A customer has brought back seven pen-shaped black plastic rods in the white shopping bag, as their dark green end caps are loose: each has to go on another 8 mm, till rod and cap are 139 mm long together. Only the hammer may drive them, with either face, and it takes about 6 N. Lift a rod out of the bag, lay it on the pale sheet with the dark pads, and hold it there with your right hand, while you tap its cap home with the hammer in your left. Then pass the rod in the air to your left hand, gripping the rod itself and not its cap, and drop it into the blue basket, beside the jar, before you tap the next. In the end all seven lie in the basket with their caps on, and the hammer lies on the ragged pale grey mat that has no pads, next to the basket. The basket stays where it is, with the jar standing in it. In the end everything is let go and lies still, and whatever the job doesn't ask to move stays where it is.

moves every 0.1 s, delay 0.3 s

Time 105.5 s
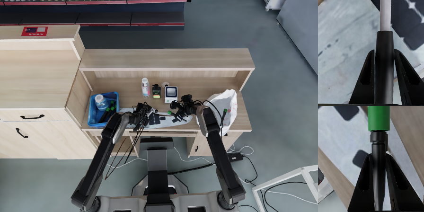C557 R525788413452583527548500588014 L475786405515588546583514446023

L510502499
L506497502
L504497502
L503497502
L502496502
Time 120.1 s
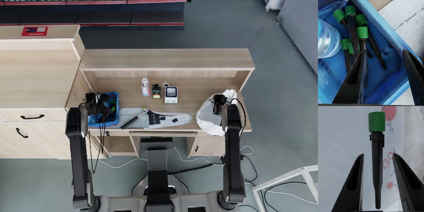C557 R612786418547581537586469460034 L419763412536578551580502441045

R502506500500500501467 L556525489498506501500
R501503500500500501467 L554529489
R500501501500500501481 L541524489
R500501501500500500486 L528519490
R500501500500500500486 L512509496
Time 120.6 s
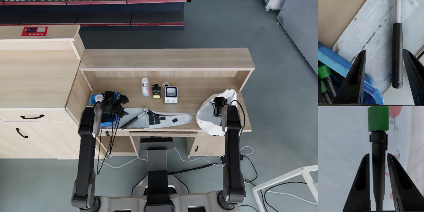C557 R614792418546581536586469460018 L445768410543581539565503424045

R500501500500500500486 L505503499
hold
hold
hold
hold
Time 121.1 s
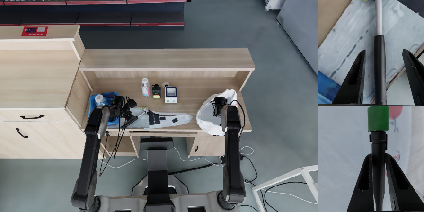C557 R614792418546581536586469460015 L455773408544582538564502423045

hold
hold
hold
hold
hold
R499496500 L499505500
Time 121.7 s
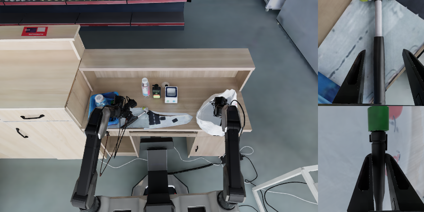C557 R614792418546581536586469460015 L455774408543582538565502424045

R497491500 L499510501
R490478503 L498521500
R485467505 L498530500
R476455508502494501490 L498532500
R471448509503489502490 L498530500
R468448504502482504490 L498522501
R467451501501476506490 L498515502
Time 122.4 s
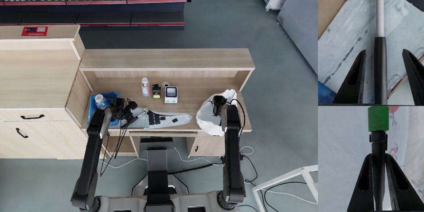C557 R612789416546583533586468460015 L455780408543581539565502424045

R461461499502473507490 L497509503
R455470500503473507490 L497506503
R445483500501472507490 L497502502501499500460
R440490500500472507490 L498500502501500500460
R438495500500472507490 L498499501500500500469
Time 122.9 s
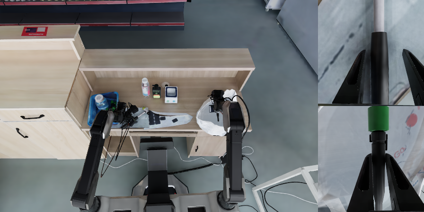C557 R594769417523586546597477496015 L456791408543582538565501424045

R438497500500471507490 L498499500499500500478
R438498499500471506490 L498500499499500500478
R438497500500472506490 L498500499500500500478
R438504499499473507490 L499496499
R440509499499473507490 L499491500
